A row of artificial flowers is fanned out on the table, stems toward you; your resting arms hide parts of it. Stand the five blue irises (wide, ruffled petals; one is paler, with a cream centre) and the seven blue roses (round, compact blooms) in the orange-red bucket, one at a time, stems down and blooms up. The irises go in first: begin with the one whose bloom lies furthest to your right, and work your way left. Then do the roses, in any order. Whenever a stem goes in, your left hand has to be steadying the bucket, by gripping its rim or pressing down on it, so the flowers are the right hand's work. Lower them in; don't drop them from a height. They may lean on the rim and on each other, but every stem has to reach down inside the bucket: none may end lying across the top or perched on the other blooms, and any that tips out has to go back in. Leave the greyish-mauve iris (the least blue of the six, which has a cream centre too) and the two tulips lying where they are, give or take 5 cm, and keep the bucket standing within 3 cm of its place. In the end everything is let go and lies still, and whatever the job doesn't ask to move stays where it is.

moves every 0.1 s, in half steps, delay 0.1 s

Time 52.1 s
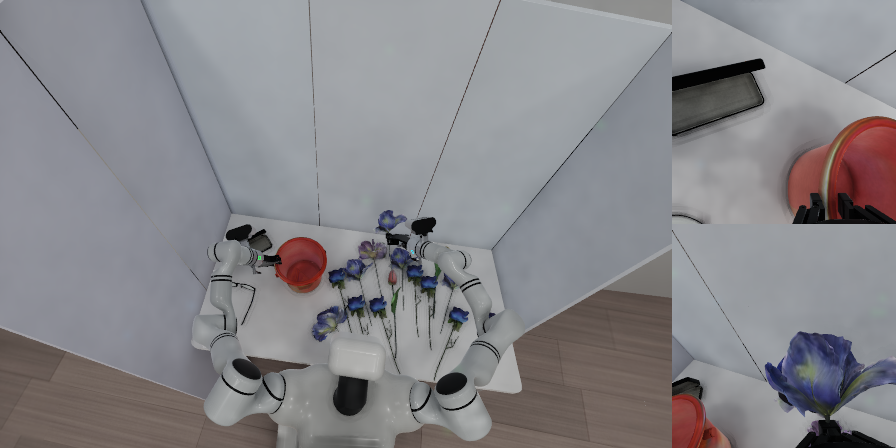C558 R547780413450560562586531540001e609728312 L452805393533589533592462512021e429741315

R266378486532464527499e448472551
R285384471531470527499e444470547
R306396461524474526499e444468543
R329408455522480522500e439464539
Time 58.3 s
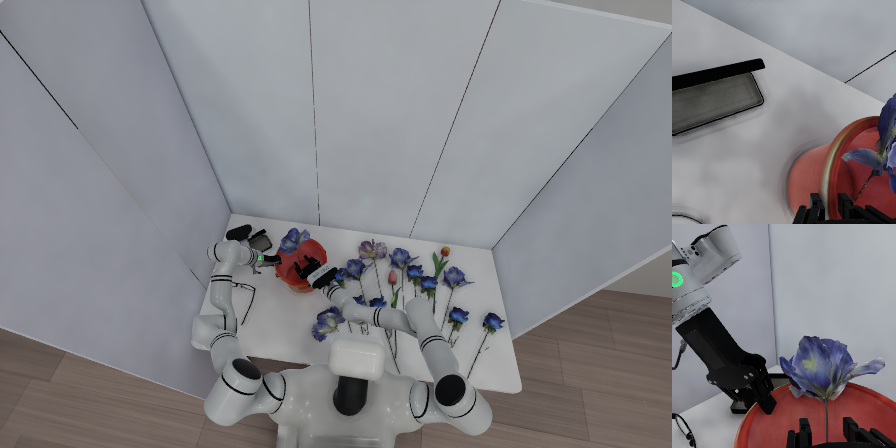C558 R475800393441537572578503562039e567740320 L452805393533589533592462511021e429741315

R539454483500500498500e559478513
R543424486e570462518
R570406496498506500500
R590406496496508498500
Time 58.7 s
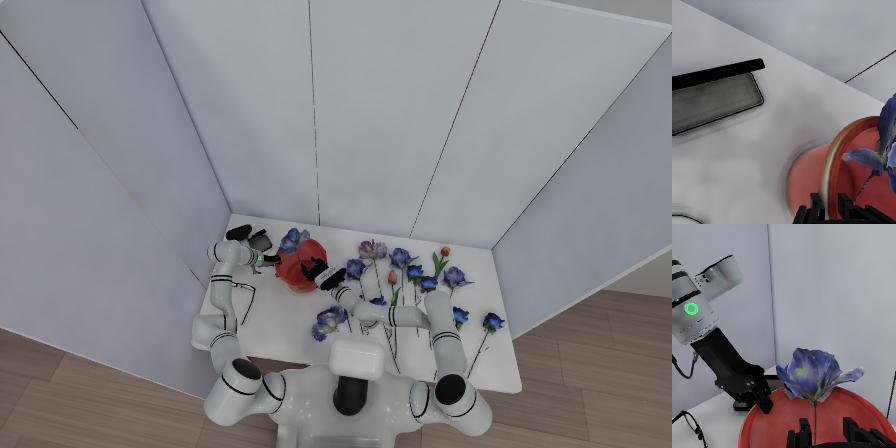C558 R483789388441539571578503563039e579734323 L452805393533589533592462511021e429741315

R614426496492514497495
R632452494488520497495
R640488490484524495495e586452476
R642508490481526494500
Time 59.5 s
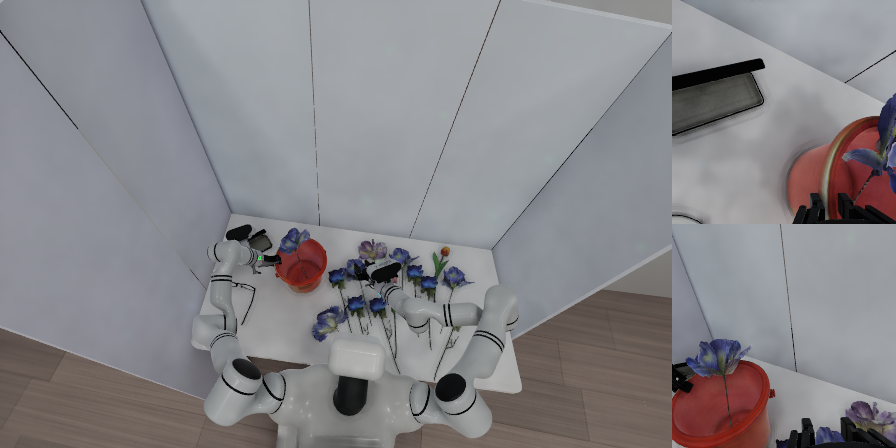C558 R532782381464558573592511537034e610712317 L452805393533589533592462511021e429741315

R627552481478526496500
R625554481478526496500
R627556481478528496495
R627556479478528496495
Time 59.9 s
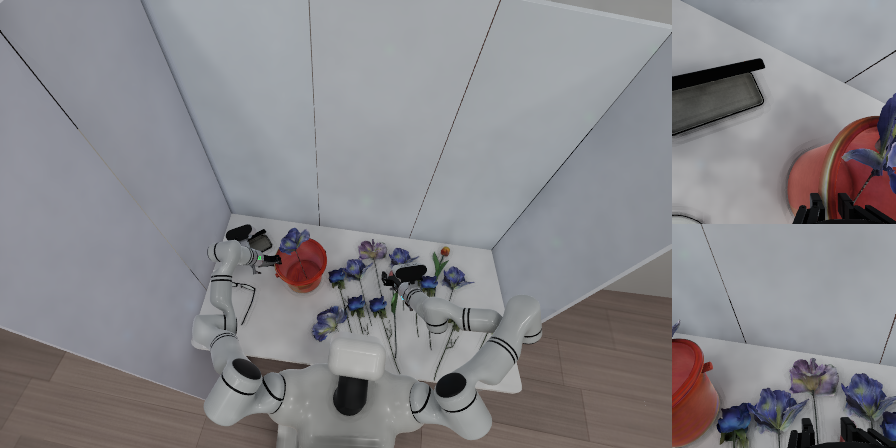C558 R557793378479571568598513517033e619708309 L452805393533589533592462511021e429741315

R627554479478528496495
R625552481476528496500
R625548483476528496500
R623540487478528496500e509482487
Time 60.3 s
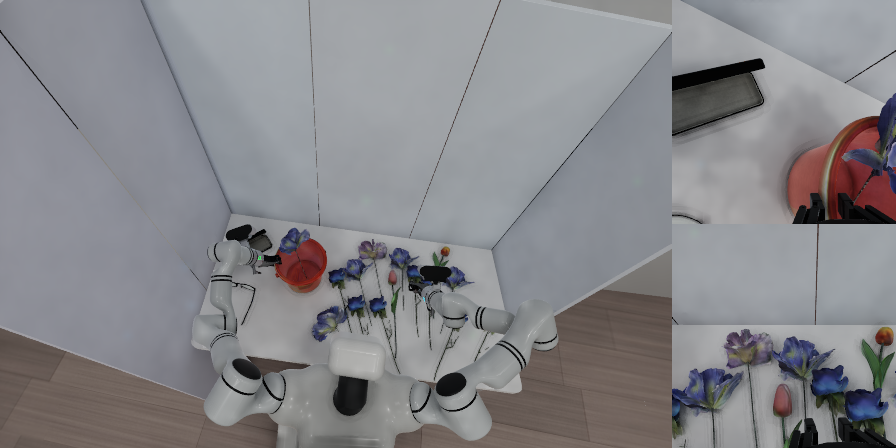C558 R583805373494582557599511495028e623702305 L452805393533589533592462511021e429741315

R624534489478530496500e503482494
R627534483474534498500
R610538490476530498494
R584542501482528500494e489528517
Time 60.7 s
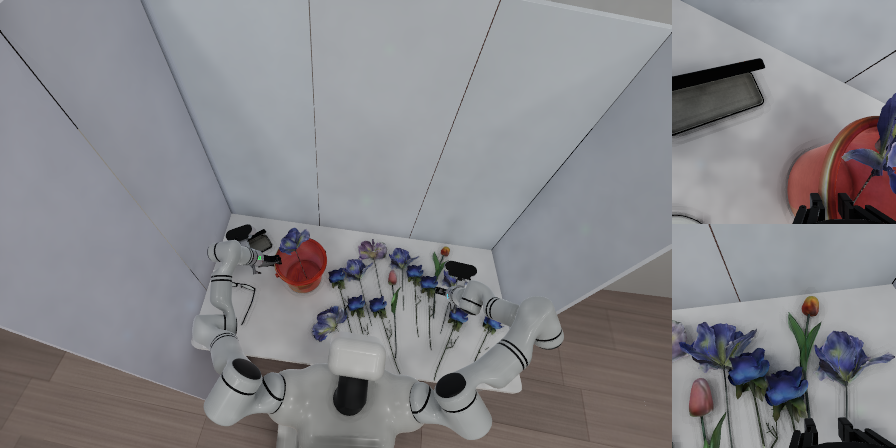C558 R611813369508591540596503473027e622699305 L452805393533589533592462511021e429741315

R544546494486518501495e498550504
R525548482488514501500
R509528489494506501500
R498510498
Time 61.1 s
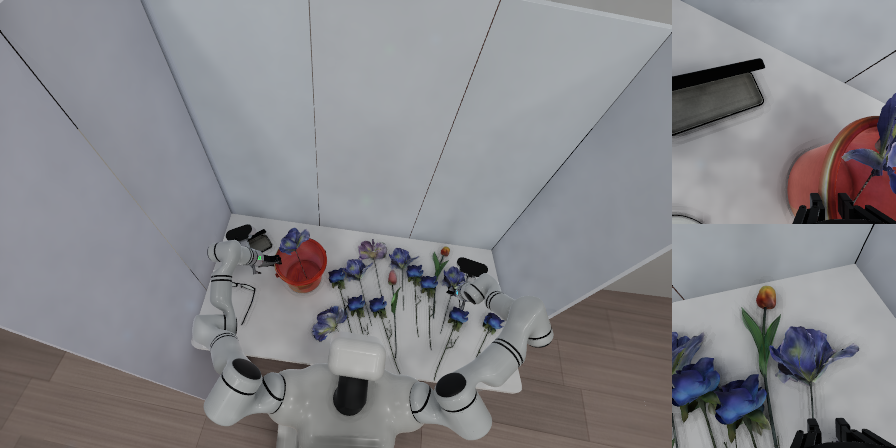C558 R621821369513594531592500461022e621704307 L452805393533589533592462511021e429741315

hold
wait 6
R503512516
R511526531
R509548535
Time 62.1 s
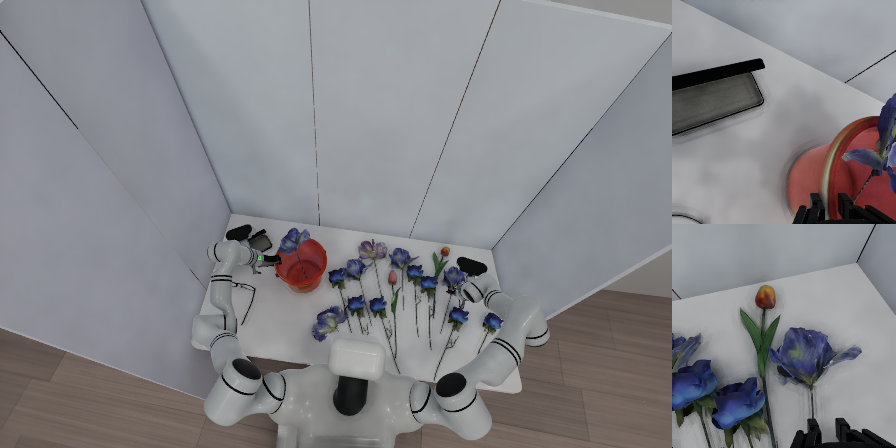C558 R622823371514594531592499462022e619708308 L452805393533589533592462511021e429741315

R507564534e474588506
R500566522e474586500
R498562504
R496548502
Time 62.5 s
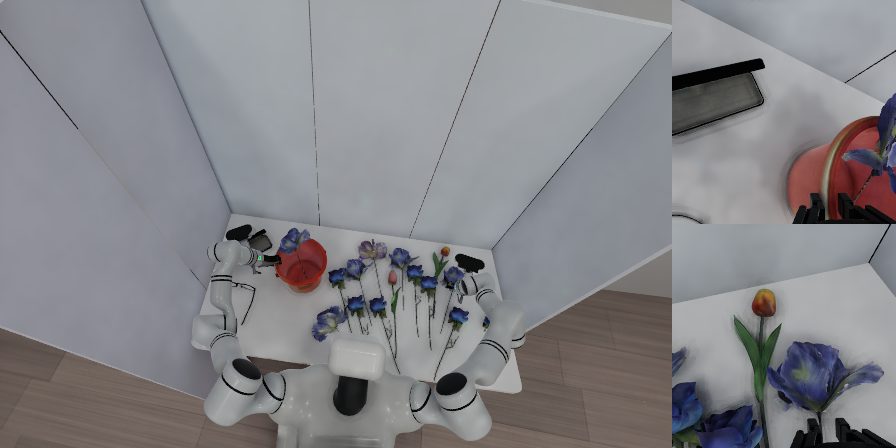C558 R625833379514594532592500462022e614722310 L452805393533589533592462511021e429741315

R495538506
R494522505502500502478
R492508501502500502478
R498500500500500500488
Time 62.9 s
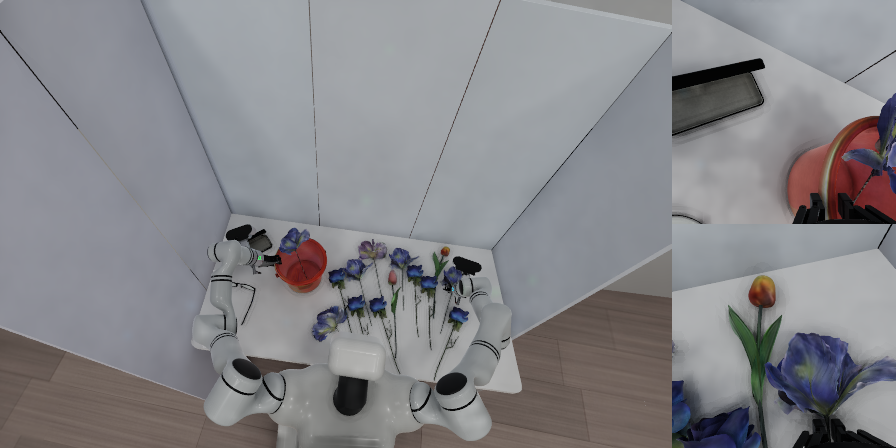C558 R624839380513594532592501461007e610729311 L452805393533589533592462511021e429741315

R506498499
R504498500
hold
R498472502
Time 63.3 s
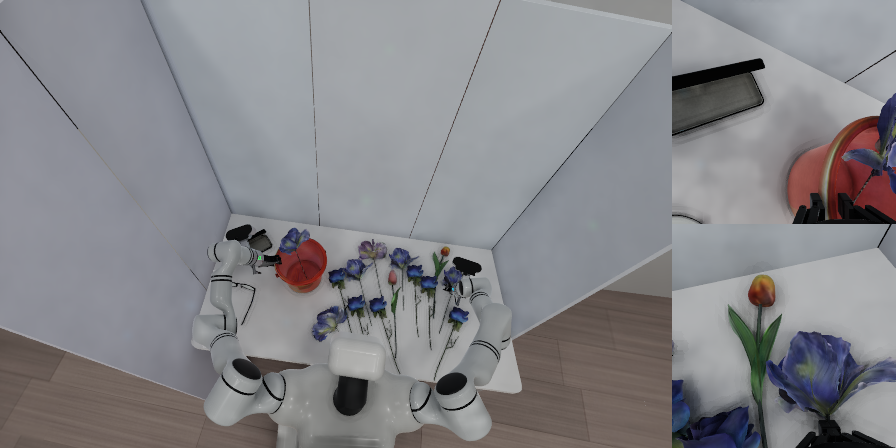C558 R624839379513594532592500461001e610728311 L452805393533589533592462511021e429741315

R502444502
R510406505
R514384503
R517386507
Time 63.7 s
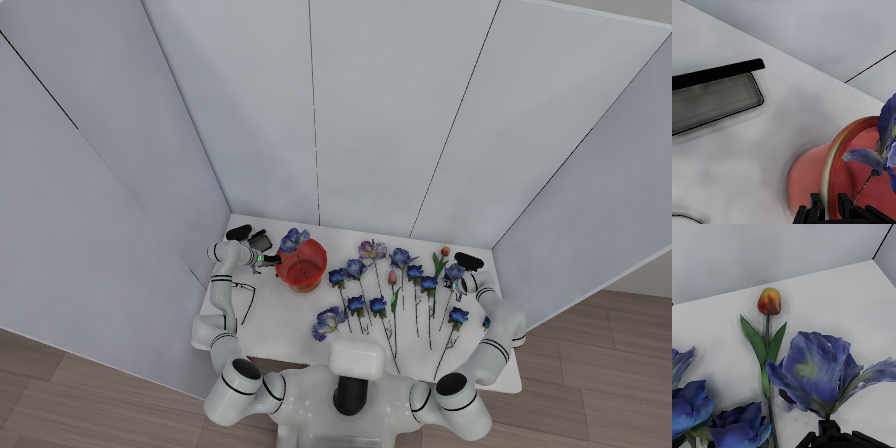C558 R622827379512594531592501461001e616718310 L452805393533589533592462511021e429741315

R516400505
R510444501
R508480503
R502500500
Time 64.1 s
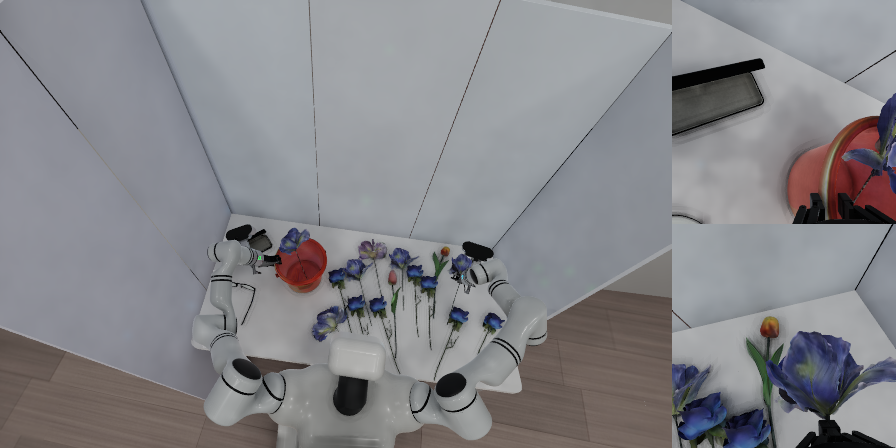C558 R624812380513594532592500461001e620706308 L452805393533589533592462511021e429741315

hold
hold
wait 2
R472480506506496501499
R445460515514492501499
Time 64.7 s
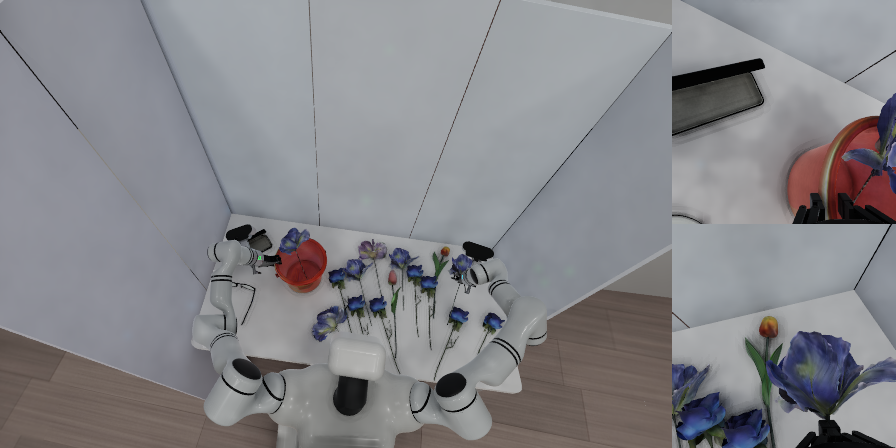C558 R623811379513594532592501461001e620705308 L452805393533589533592462511021e429741315

R420440529524486500499
R409432534528482500499
R397430537528480502499
R397434537528482502499
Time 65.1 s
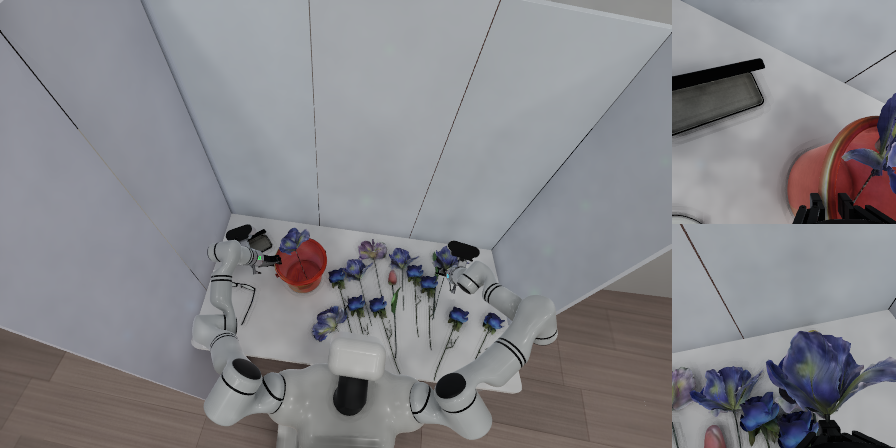C558 R605801384507588547595508470001e621699307 L452805393533589533592462511021e429741315

R391436536528482502499
R390440532528482500499
R386444530528482502499
R384446530528482502499
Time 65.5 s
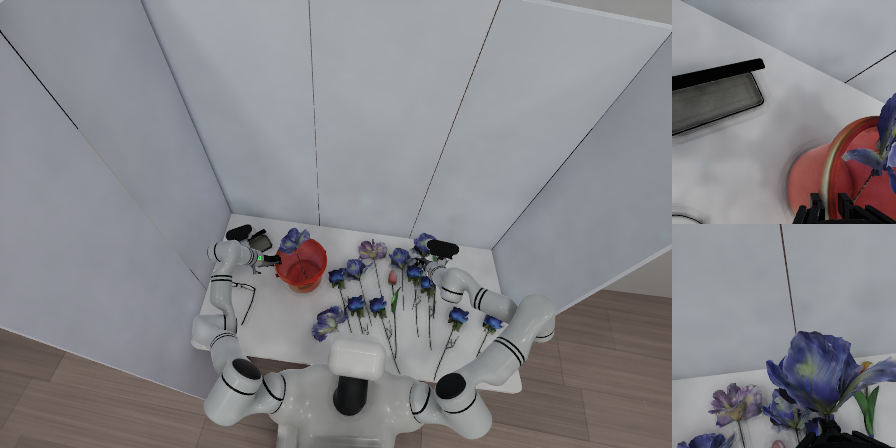C558 R583788391499576564598515484001e620700308 L452805393533589533592462511021e429741315

R382448530528482504499
R378446529526482504499
R380448527526484504499
R376448527528482504499
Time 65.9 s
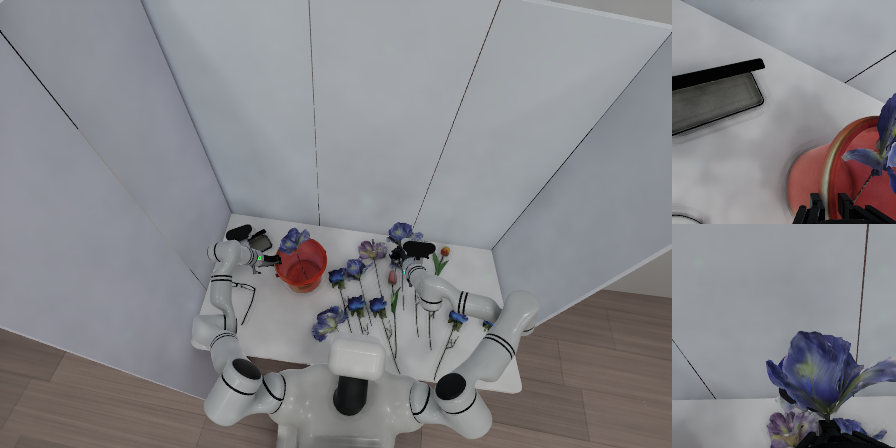C558 R559777397490562578598518499001e614707314 L452805393533589533592462511021e429741315

R374452525526482504499
R374450525527484506499e435528540
R374450525527484506499e429524538
R372454523528482502499
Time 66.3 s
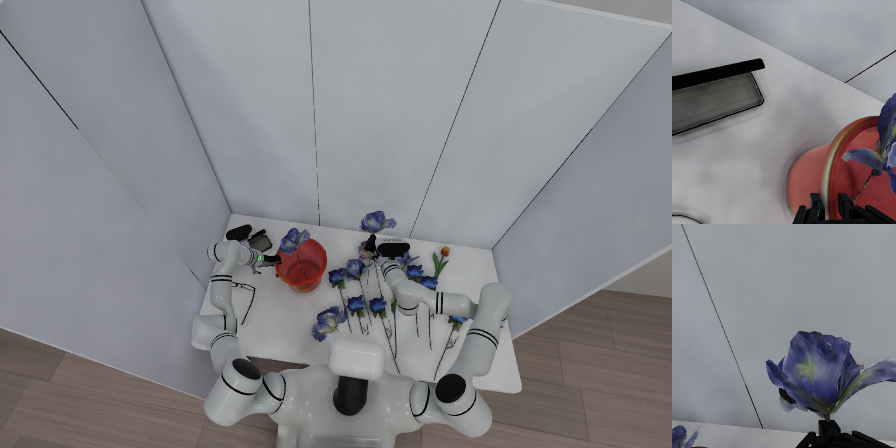C558 R535766403479546586597520513001e603715321 L452805393533589533592462511021e429741315

R371458521526482504499
R369460517524482504499
R371462515524484504499
R370468511524484504499
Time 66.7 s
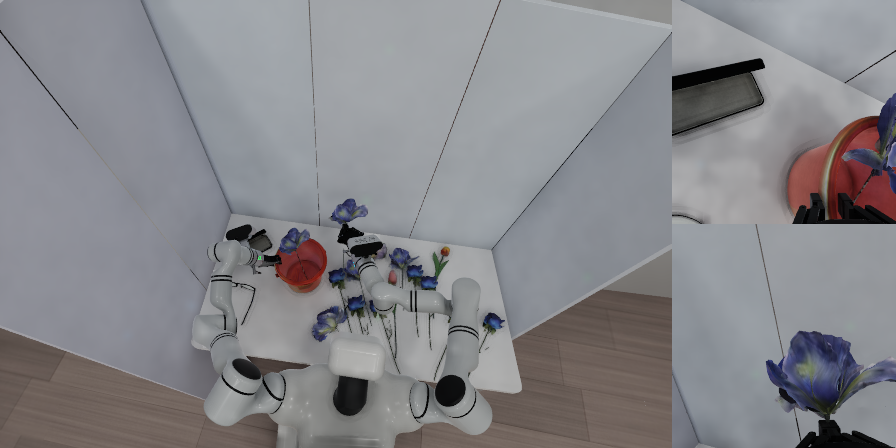C558 R511757409469528591595517527001e588721326 L452805393533589533592462511021e429741315

R378478505520484502500
R386484500516486501500e418512503
R411502494510490501500
R433514486506492499500
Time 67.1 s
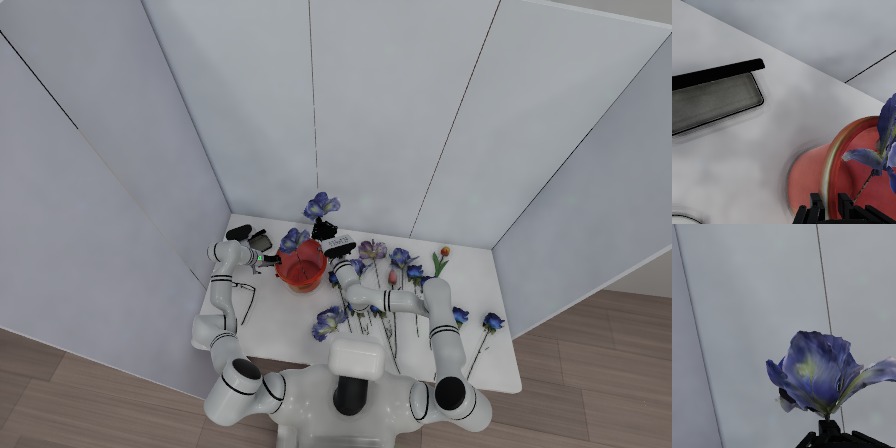C558 R489753411461515591592514537001e572726328 L452805393533589533592462511021e429741315

R468548477500496498500
R485570467496498500500
R499588466492502499500
R501588468490502499500
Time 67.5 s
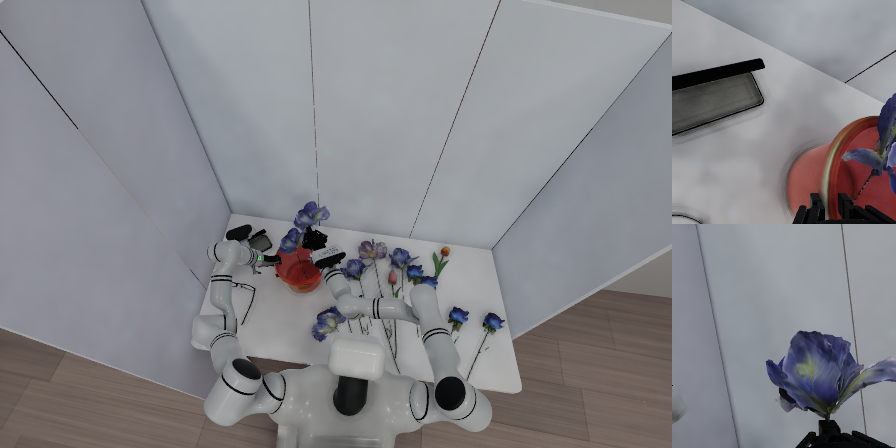C558 R482763406459515590591514539001e566731325 L452805393533589533592462511021e429741315

R499588466490500499500
R499588466490500499500
R497584466492500499500
R497580466492500499500
